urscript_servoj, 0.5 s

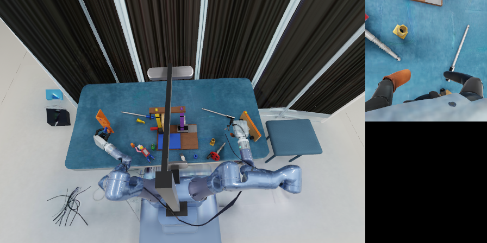R joints -6 -64 29 -120 -77 62 -34, 349 -342 202, 37 28 -88, 92 1 39, 49, tips 1 96 120, -9 136 137, -13 79 74, -29 85 66, -47 88 59. L joints -11 -120 -57 -56 60 67 -21, 441 472 94, 96 -27 -2, 27 96 0, 15, tips -3 104 109, 14 121 132, 23 76 91, 36 82 76, 55 87 71. Camera -157 -29 1265, 47 -2 -88, -5 -100 -1
servoj([-0.1094, -1.1112, 0.5068, -2.0924, -1.3448, 1.0768, -0.5889]) # right
rq_move(132) # right
set_thumb([0.001, 0.096, 0.120]) # right
set_index([-0.009, 0.136, 0.137]) # right
set_middle([-0.013, 0.079, 0.074]) # right
set_ring([-0.029, 0.085, 0.066]) # right
set_little([-0.047, 0.088, 0.059]) # right
servoj([-0.1973, -2.0929, -0.9894, -0.9725, 1.0394, 1.1776, -0.3642]) # left
rq_move(219) # left
set_thumb([-0.003, 0.104, 0.109]) # left
set_index([0.014, 0.121, 0.132]) # left
set_middle([0.023, 0.076, 0.091]) # left
set_ring([0.036, 0.082, 0.076]) # left
set_little([0.055, 0.087, 0.071]) # left

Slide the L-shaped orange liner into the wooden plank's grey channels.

rq_move(115) # right
servoj([-0.1039, -2.0381, -0.7569, -1.1647, 1.1440, 1.4516, -0.1975]) # left
rq_move(255) # left
